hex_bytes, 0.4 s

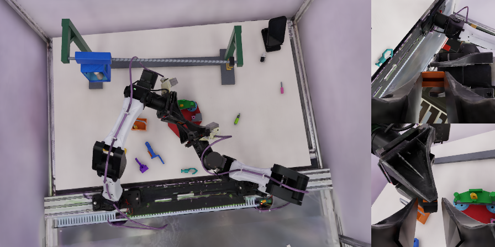R 1 1180 225, -47 -5 88, 76 48 43, 34. L -9 1189 240, 84 49 -21, 51 -86 5, 28. Camera 1391, 1 98 19, 100 -1 0

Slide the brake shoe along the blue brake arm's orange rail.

7FD7FF8018008008009A6800800800800800800FFF
